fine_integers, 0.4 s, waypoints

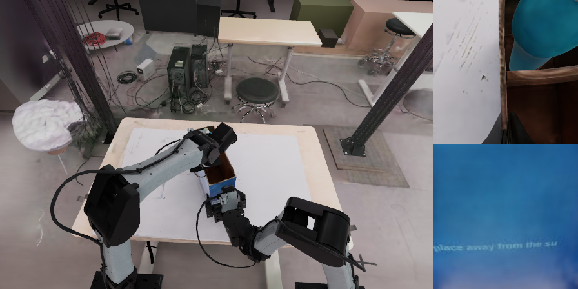R 298 36 58, 92 33 -21, 34 -94 3, 96. L 375 116 150, 51 21 -83, 37 -93 0, 3. Camera -90 50 796, 64 1 -77, 4 -100 2
29804,3577,5809,-22578,-4280,-18437,9561,37493,11583,14952,-28482,-5497,-8629,327

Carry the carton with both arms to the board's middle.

30224,3485,6323,-22328,-4478,-18428,5473,38255,11559,15025,-28114,-5524,-9217,0
